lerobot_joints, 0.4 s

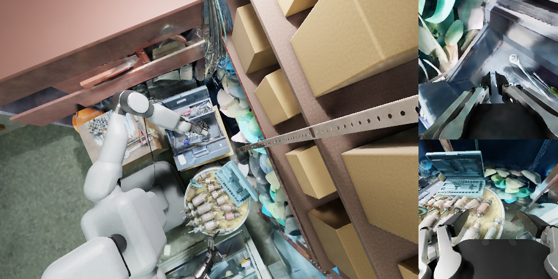R joints -115 79 72 134 20 -30 -40, 300 -323 133, 79 22 -58, 25 -97 -3, 100. L joints -25 -40 115 -89 -72 6 -9, 501 300 -87, 46 -15 -87, -73 -62 -28, 10. Camera 427 138 1230, 3 7 -100, 90 -44 0
{"right_j1.pos": -115.0, "right_j2.pos": 78.6, "right_j3.pos": 72.4, "right_j4.pos": 134.4, "right_j5.pos": 20.1, "right_j6.pos": -30.2, "right_j7.pos": -40.1, "right_grip.pos": 100, "left_j1.pos": -24.9, "left_j2.pos": -39.7, "left_j3.pos": 114.6, "left_j4.pos": -89.5, "left_j5.pos": -71.8, "left_j6.pos": 5.6, "left_j7.pos": -9.0, "left_grip.pos": 10}

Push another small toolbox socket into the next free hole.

{"right_j1.pos": -115.0, "right_j2.pos": 78.6, "right_j3.pos": 72.4, "right_j4.pos": 134.4, "right_j5.pos": 20.1, "right_j6.pos": -30.2, "right_j7.pos": -40.1, "right_grip.pos": 100, "left_j1.pos": -43.5, "left_j2.pos": -29.3, "left_j3.pos": 115.0, "left_j4.pos": -106.3, "left_j5.pos": -67.2, "left_j6.pos": 21.5, "left_j7.pos": -1.0, "left_grip.pos": 3}
